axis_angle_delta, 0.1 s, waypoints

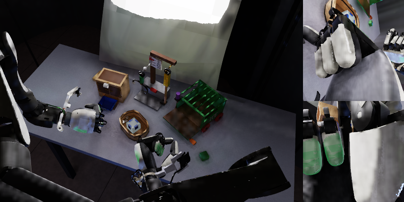R 296 -104 136, 86 -40 -31, -42 -91 0, 0, tips 31 84 72, 35 63 76, 26 77 6, 42 73 -5, 58 70 -17. L 343 238 36, 56 3 -83, 4 -100 -1, 14, tips 19 -89 70, 21 -52 84, 10 -74 11, 26 -74 1, 43 -74 -10. Camera -126 -221 880, 57 27 -77, 41 -91 0

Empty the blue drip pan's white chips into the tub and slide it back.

right position: -0.1 -0.1 -0.3; rotation: -0.81 0.14 -0.57 0.2; thumb: 0.0 0.0 0.0
left position: 0.9 0.3 0.0; rotation: 0.95 -0.29 -0.08 0.5; gripper: 0.0; thumb: 0.0 0.0 0.0; index: 0.0 0.0 0.0
